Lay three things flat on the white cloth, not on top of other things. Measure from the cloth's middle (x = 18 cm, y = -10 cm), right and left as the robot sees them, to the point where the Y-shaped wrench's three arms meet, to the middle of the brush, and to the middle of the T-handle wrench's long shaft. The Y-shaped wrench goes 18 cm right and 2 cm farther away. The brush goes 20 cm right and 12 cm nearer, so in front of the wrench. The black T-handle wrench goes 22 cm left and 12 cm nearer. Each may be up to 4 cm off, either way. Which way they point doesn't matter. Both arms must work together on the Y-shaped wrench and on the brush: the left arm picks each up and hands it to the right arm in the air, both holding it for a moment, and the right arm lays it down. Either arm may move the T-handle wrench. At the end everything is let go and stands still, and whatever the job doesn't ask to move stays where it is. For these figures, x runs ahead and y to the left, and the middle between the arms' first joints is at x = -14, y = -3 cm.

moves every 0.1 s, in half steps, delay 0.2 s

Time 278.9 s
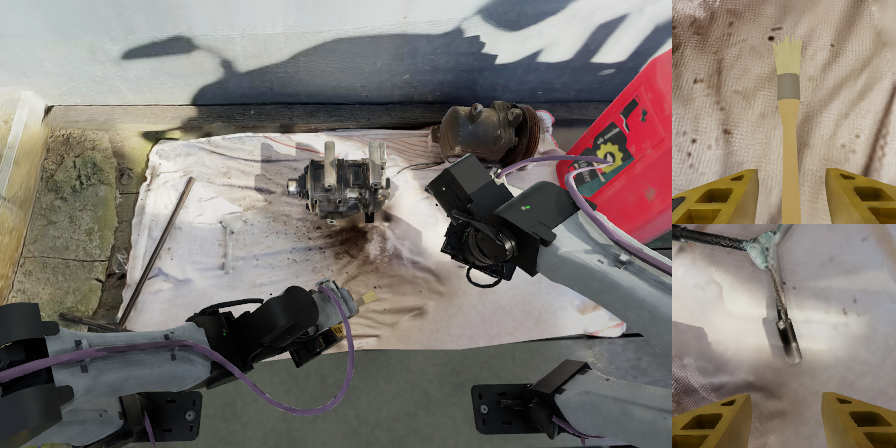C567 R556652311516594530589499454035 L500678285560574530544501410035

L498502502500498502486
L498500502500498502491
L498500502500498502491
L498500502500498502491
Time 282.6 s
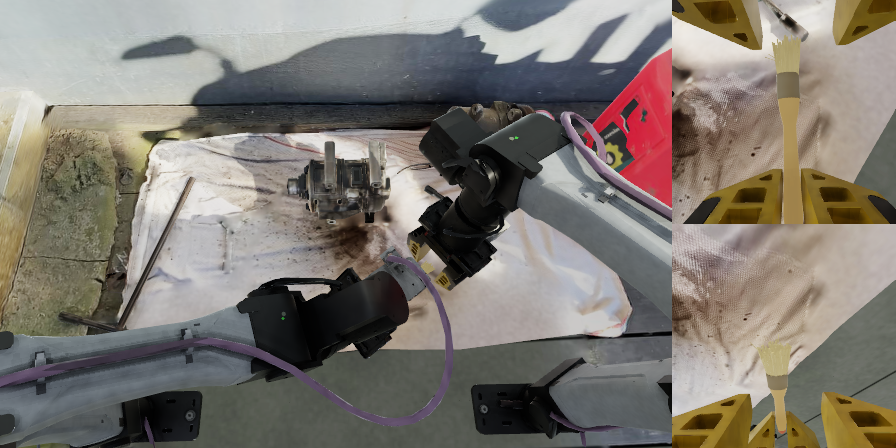C567 R537645298479596480560496420035 L521652287554575538557501418009

R478530503
R484518505
R488508505
R492502506
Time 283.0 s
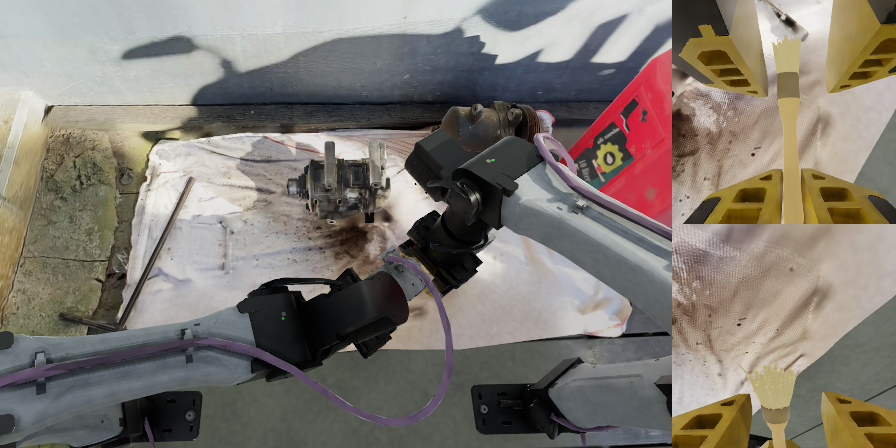C567 R534650297478596480560497420035 L521652287554575538557501418009

R494500502
R496500500
R496500498
hold
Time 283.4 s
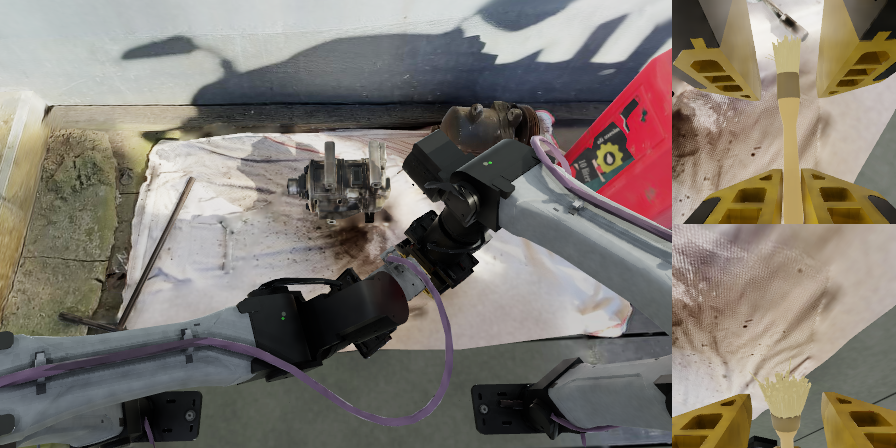C567 R534650298477596482560499420035 L521652287554575538557501418009

hold
R500500500500500500465
R500498500500500500465
R500498500500500500484
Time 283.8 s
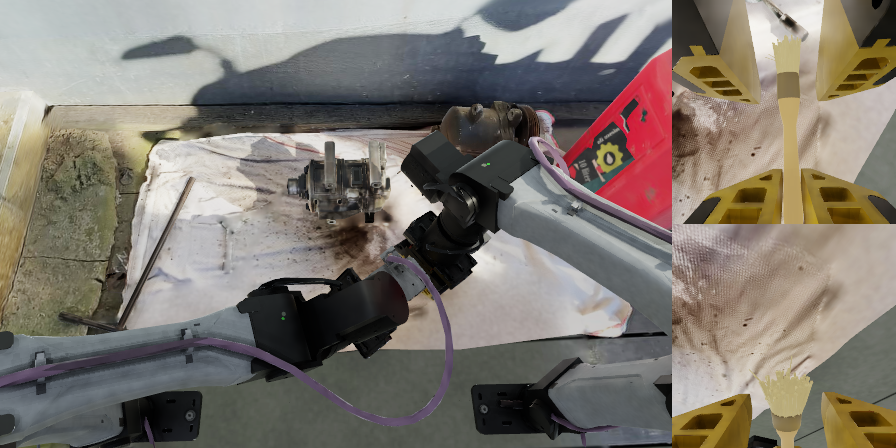C567 R533651298477596482560499420017 L521652287554575538557501418009

R500498500500500500484
R500500500500500500484
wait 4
L498500500500500500527
L498500500500500500527
L500500500500500500520
hold
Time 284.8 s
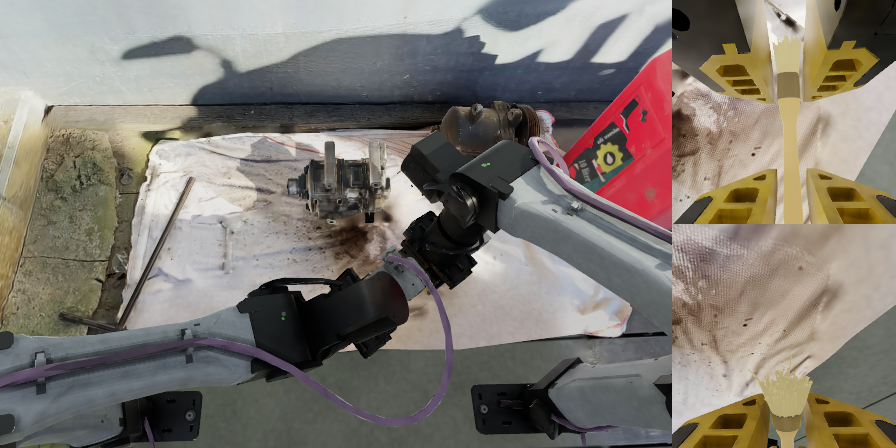C567 R533651298477596482559499420017 L521652287554575538557501418034

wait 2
L477476487
L453452476500498502500
R528500505 L405440477496490506500
R556502511 L368436488494480508500
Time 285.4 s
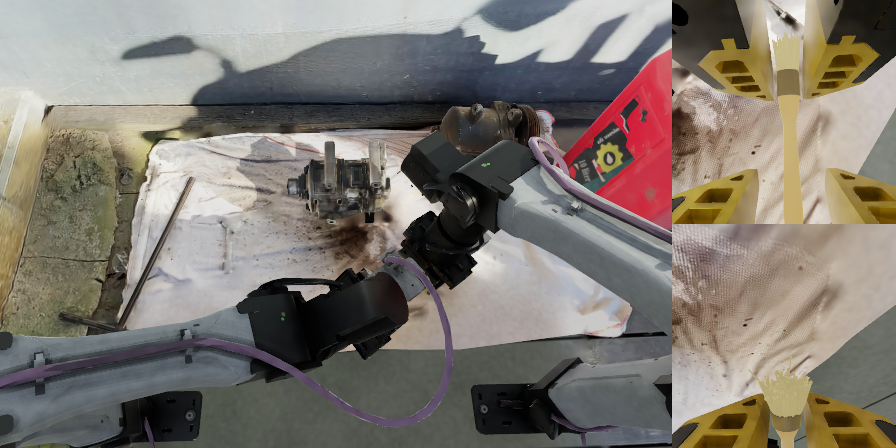C567 R533651298477596482559499420017 L519651285554576538556501417035

R595506515500504500490 L337470510489472513500
R625504518502508500490 L320504527485466521500
R641510517502506500490 L314528537483464525500
R647518515504504500490 L318530531481468523500
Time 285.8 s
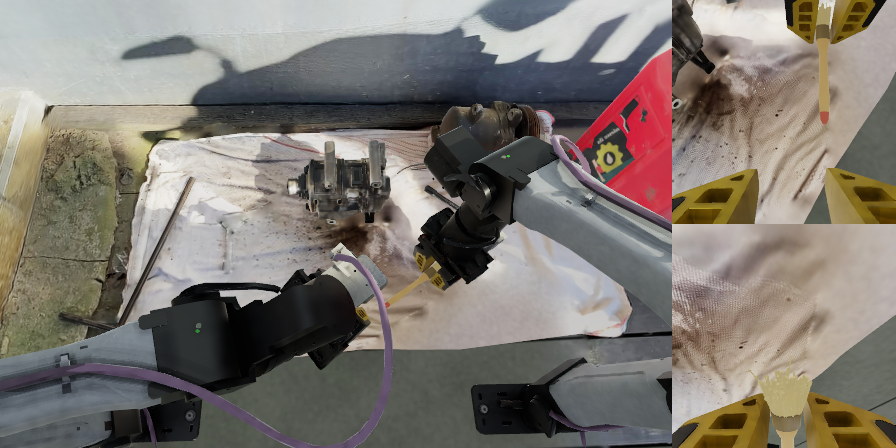C567 R545653301476595482554497416017 L499641286549576542565500424035

R642544513502500500490 L323524523479474519500
R634566511502498498490 L329520520479478517500
R596586509504494498490 L333522514477482515500
R564598511506492498490 L339526508477486515500
